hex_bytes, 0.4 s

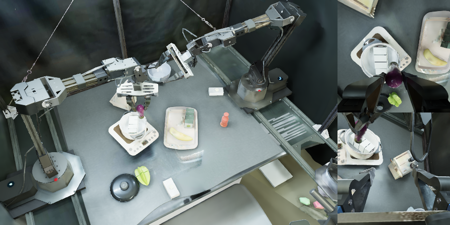R -31 764 812, -78 60 -16, -49 -43 76, 61. L -112 828 686, 2 100 2, 100 -2 1, 27. Camera 1005, 0 78 63, 100 0 0

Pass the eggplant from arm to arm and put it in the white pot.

8008008008008008000037FA7F980B7F88077FFFFF
